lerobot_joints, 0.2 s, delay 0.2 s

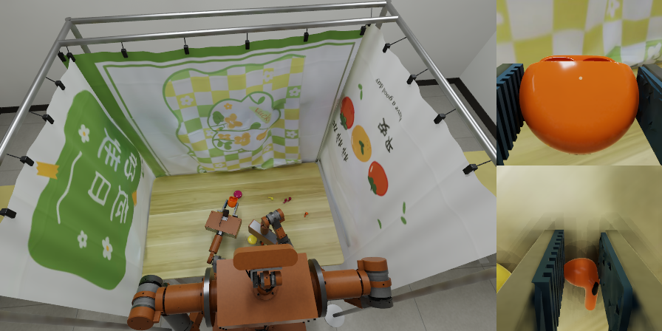R joints 114 -110 -113 -93 -9 122 65, 293 -49 15, 0 0 -100, -66 -76 0, 16. L joints -63 -104 125 -114 40 11 -15, 462 100 142, 92 -38 -5, -38 -93 3, 49. Camera -118 41 1395, 54 -3 -84, -8 -100 -2
{"right_j1.pos": 113.6, "right_j2.pos": -110.4, "right_j3.pos": -113.0, "right_j4.pos": -92.6, "right_j5.pos": -9.5, "right_j6.pos": 122.1, "right_j7.pos": 65.0, "right_grip.pos": 18, "left_j1.pos": -63.3, "left_j2.pos": -104.1, "left_j3.pos": 125.2, "left_j4.pos": -113.9, "left_j5.pos": 39.6, "left_j6.pos": 10.8, "left_j7.pos": -15.1, "left_grip.pos": 55}

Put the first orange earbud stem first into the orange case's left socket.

{"right_j1.pos": 118.1, "right_j2.pos": -111.5, "right_j3.pos": -112.2, "right_j4.pos": -94.2, "right_j5.pos": -10.3, "right_j6.pos": 128.4, "right_j7.pos": 64.6, "right_grip.pos": 12, "left_j1.pos": -62.8, "left_j2.pos": -104.7, "left_j3.pos": 125.5, "left_j4.pos": -113.9, "left_j5.pos": 39.9, "left_j6.pos": 11.0, "left_j7.pos": -14.9, "left_grip.pos": 7}
